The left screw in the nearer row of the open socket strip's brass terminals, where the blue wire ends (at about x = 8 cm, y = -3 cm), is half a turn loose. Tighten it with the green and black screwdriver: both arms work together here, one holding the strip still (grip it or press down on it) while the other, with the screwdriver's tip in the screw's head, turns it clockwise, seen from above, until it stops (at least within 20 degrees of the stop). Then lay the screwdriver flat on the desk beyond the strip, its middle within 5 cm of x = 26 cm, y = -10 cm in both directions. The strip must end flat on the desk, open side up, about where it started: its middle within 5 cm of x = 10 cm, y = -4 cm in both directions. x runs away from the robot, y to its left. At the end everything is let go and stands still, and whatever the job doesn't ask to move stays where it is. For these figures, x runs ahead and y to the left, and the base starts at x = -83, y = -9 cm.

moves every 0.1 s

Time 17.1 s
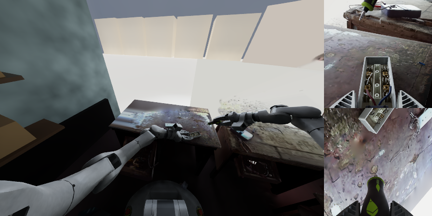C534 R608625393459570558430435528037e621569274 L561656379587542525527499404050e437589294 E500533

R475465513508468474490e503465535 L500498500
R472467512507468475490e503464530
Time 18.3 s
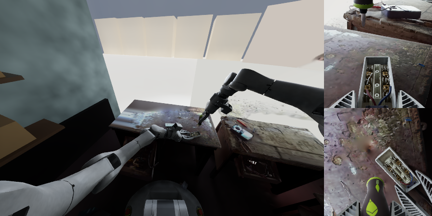C534 R574619385479596519462510408036e620541294 L561655379587542525527499404050e436589294 E500533

R469501484500461494490e501461505
R474495490501462498490
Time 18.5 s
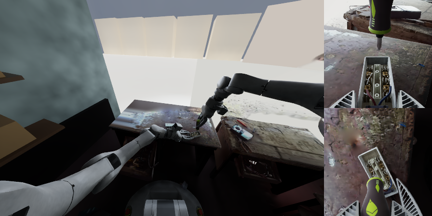C534 R569623379479597511483508402036e620537295 L561655379587542525527499404050e436589294 E500533

R483492498502469503490
R487498497501474506490
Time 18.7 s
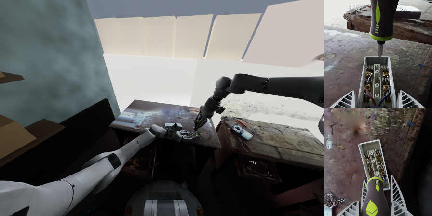C534 R566624377475597505510507401036e620530296 L561655379587542525527499404050e436589294 E500533

R494507499497489506490
R497512501492501506490
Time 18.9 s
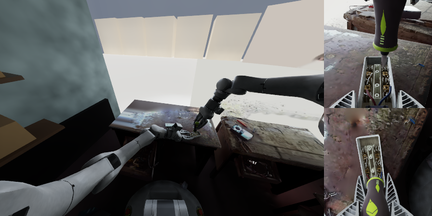C534 R565627375470595499514503401036e619528298 L561655379587542525527499404050e436589294 E500533

R499512503494503503490
R500506506498500500490
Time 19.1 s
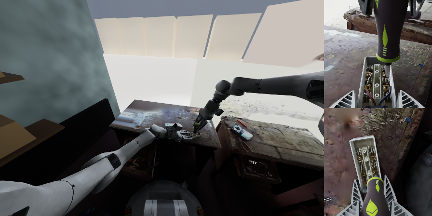C534 R566629376469595496513500401036e617527300 L561655379587542525527499404050e436589294 E500533

R498502503e494494506
hold
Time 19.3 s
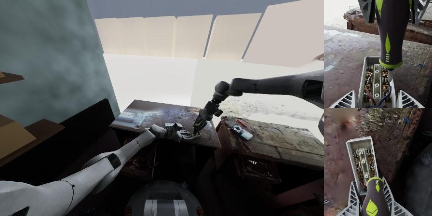C534 R566631375469595494513498401036e616526301 L561655379587542525527499404050e436589294 E500533

R497495505
R497495503
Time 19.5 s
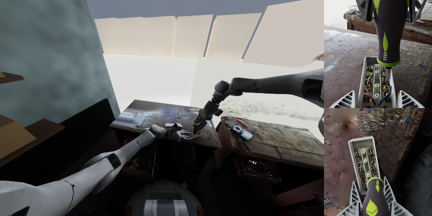C534 R566630376470595495513499401036e616526301 L561655379587542525527499404050e436589294 E500533

R498496502
R499497502
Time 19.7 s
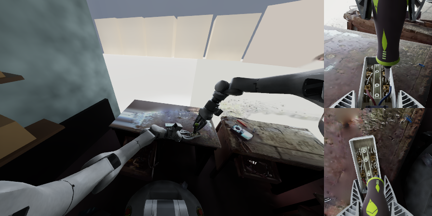C534 R565630376469595495513499401036e616526301 L561655379587542525527499404050e436589294 E500533

R499498502
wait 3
R500501500
R500503500
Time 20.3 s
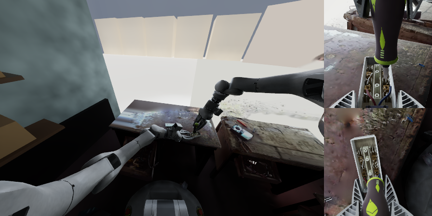C534 R565630376469595496513500401036e616526301 L561655379587542525528499404050e436589294 E500533

R500504499
R500505498e497491503
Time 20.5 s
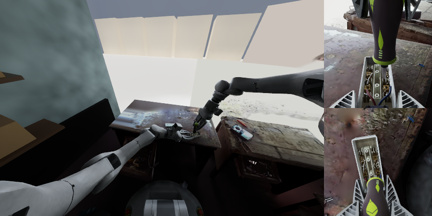C534 R565630377469595496513500401036e616526301 L561655379587542525528499404050e436589294 E500533

R500506498e496489503
R500500502
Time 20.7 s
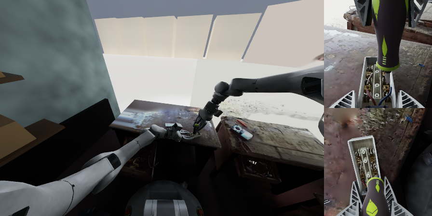C534 R565632376469595495513499401036e615523302 L561655379587542525528499404050e436589294 E500533

R500501501
R501504498
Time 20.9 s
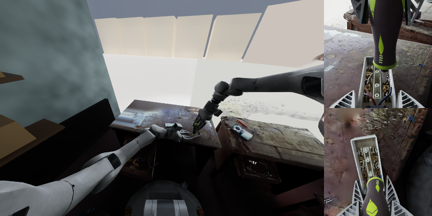C534 R565631377469595496513500401036e615523302 L561655379587542525528499404050e436589294 E500533

R501505498e496492503
R501506497e496490504
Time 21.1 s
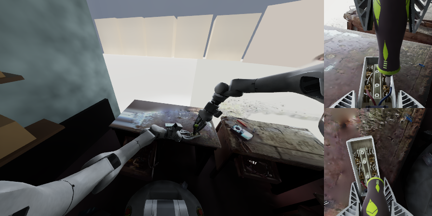C534 R565633376469595495512499401036e614522302 L561655379587542525528499404050e436589294 E500533

R500500502
hold
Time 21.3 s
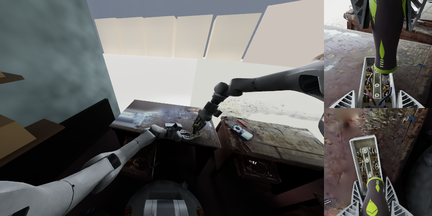C534 R565632376469595496513500401036e614521303 L561655379587542525528499404050e436589294 E500533

R502502499
R502502498
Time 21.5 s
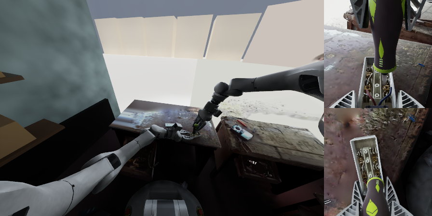C534 R565632376469595496513500401036e613520303 L561655379587542525528499404050e436589294 E500533

R501502498e496491503
R500502499e495489504
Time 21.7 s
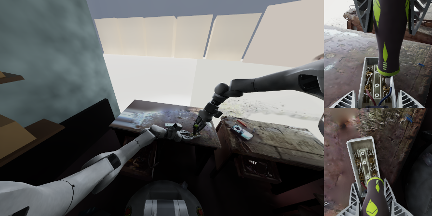C534 R565633376469595495513499401036e613519303 L561655379587542525528499404050e436589294 E500533

R500499502
R501502500
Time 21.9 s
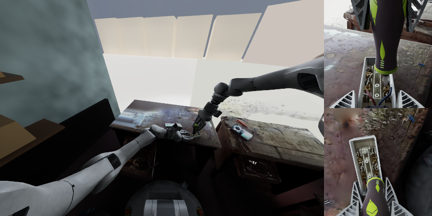C534 R565633376469595495513500401036e613518304 L561655379587542525528499404050e436589294 E500533

R501503500
R501503499
R501503499e496494503
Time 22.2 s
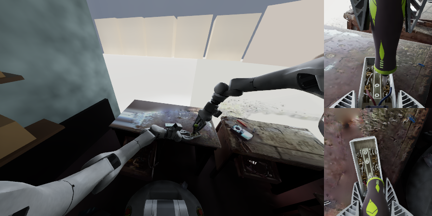C534 R565633376469595495513499401036e612518304 L561655379587542525528499404050e436589294 E500533

R501503499e496493503
hold
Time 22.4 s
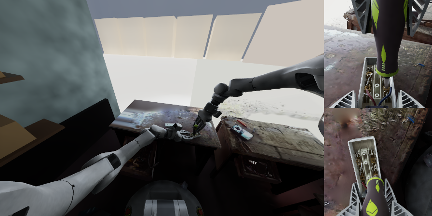C534 R565634376469595495514499401036e612517304 L561655379587542525528499404050e436589294 E500533

hold
hold
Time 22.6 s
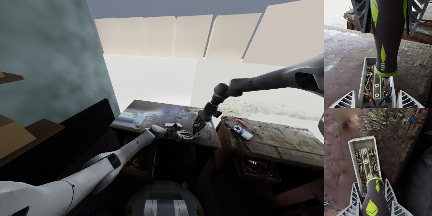C534 R565634376469595495513499401036e612517305 L561655379587542525528499404050e436589294 E500533

hold
hold
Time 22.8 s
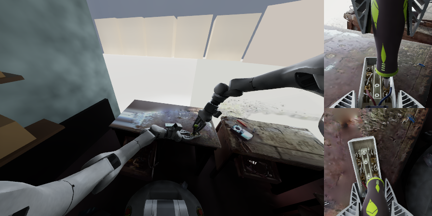C534 R565634376469595495513499401036e612517305 L561655379587542525528499404050e436589294 E500533

hold
hold
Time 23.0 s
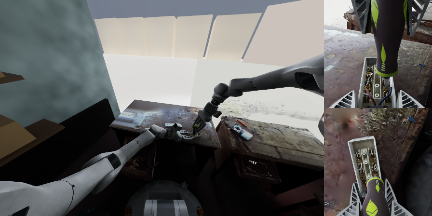C534 R565634376469595495513499401036e612517305 L561655379587542525528499404050e436589294 E500533

R501500500500503500490
R501501500500507500490
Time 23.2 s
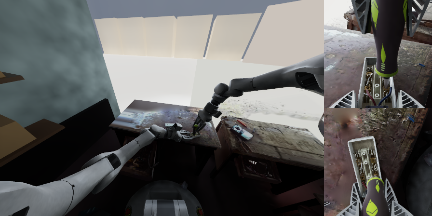C534 R565634376469595496511499401036e612516304 L561655380587542525528499404050e436589294 E500533

R502502500500512500490
R502502499500516500490
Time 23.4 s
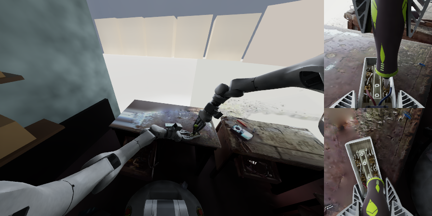C534 R565634376468595499502500400036e613515303 L560655380587542525528499404050e436589294 E500533

R503502499500519500490
R503502498500521500490e505489492
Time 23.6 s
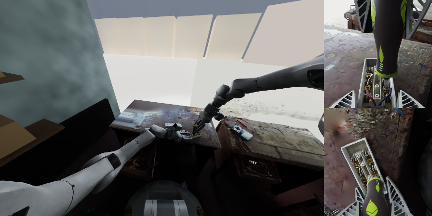C534 R565634376468595502492500400036e614514301 L560655380587542525528499404050e436589294 E500533

R503502498499521499490e504490493
R502501498499520499490
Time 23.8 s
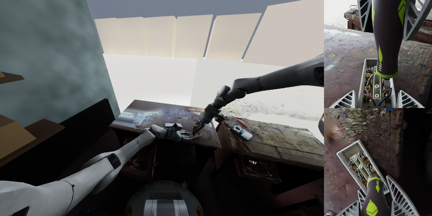C534 R565634376468595507477499403036e615512300 L560655380587542525528499404050e436589294 E500533

R502502498500520499490
R502502498500520499490
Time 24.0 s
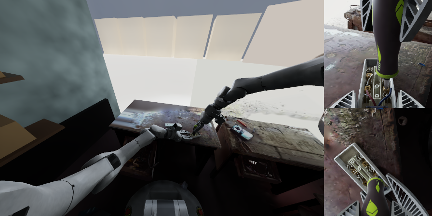C534 R565634376470595513459499409036e616511298 L560655380587542525528499404050e436589294 E500533

R502502497500520499490
R502502497499520499490
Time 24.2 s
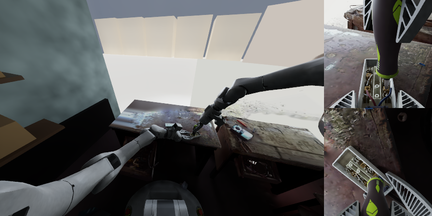C534 R565634376472595517446500416036e617511297 L560655380587542525528499404050e436589294 E500533

R502502497499520499490
R502502497499519500490
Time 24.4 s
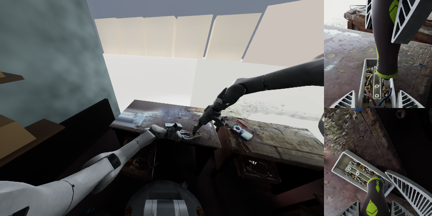C534 R565634377475595520437499422036e618512297 L560655380587542525528499404050e436589294 E500533

R501503497500519500490
R501504497500520499490
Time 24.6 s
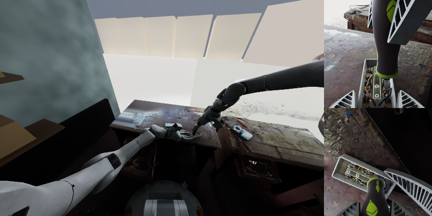C534 R565634377478595524424499435036e618513296 L560655380587542525528499404050e436589294 E500533

R500504496499519499490
R501504496499519500490
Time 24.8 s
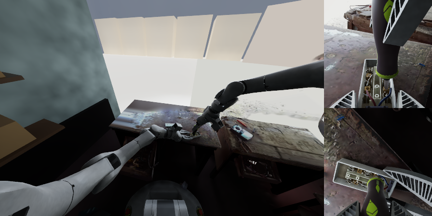C534 R565634377482595527416499446036e619513296 L560655380587542525528499404050e436589294 E500533

R501504496499519500490
R500505496500519500490
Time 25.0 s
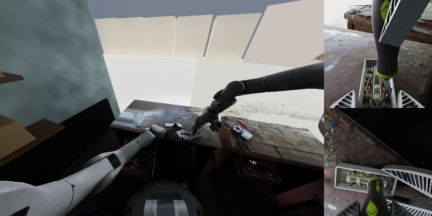C534 R565634377486595529409499459036e619514296 L560655380587542525528499404050e436589294 E500533

R499505496500519499490
R499505496499519500490
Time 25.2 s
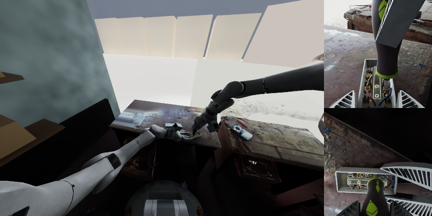C534 R565634377490595531404500472036e619515296 L560655380587542525528499404050e436589294 E500533

R499504496499519500490
R499504496499519500490
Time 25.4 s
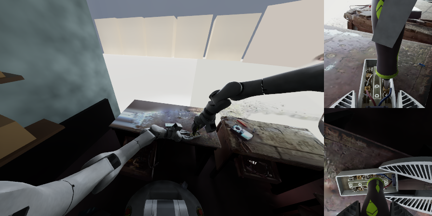C534 R565634377495595532401499486036e619515297 L560655380587542525528499404050e436589294 E500533

R499504496499519500490e499511503
R499504496499520500490e499512504
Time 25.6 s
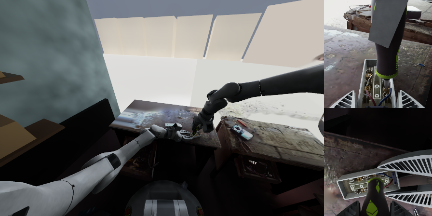C534 R565634377500595532400500500036e618517297 L561655379587542525528499404050e436589294 E500533

R499506496499520500490
R498506496500520500490
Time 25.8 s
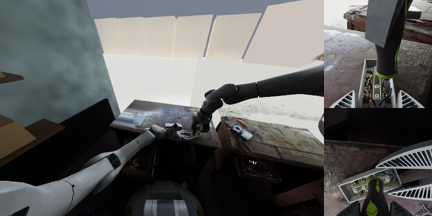C534 R565634377504595532401500515036e617518299 L561655379587542525528499404050e436589294 E500533

R498506496500520500490
R497506495499520501490
